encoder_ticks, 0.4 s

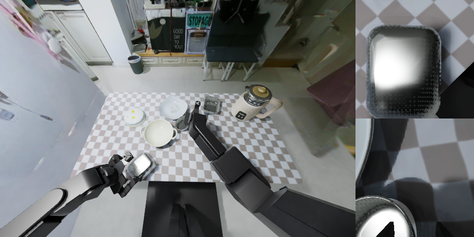R joints -13 0 36 -82 -20 -45 57, 536 -42 39, 45 9 -89, -17 -97 -19, 33. L joints -40 -47 -10 125 28 -12 -49, 249 235 103, 27 -33 -91, -69 -72 6, 100. Torso joints 29. Base. Camera 219 26 615, 50 2 -87, 2 -100 -1
1903,2049,2456,1112,1819,1533,2700,33,1598,1518,1940,3474,2363,1910,1488,100,29,0,0,2048

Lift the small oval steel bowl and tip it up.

1903,2049,2456,1113,1815,1533,2698,0,1720,1518,1932,3467,2598,1909,1388,100,29,0,0,2048
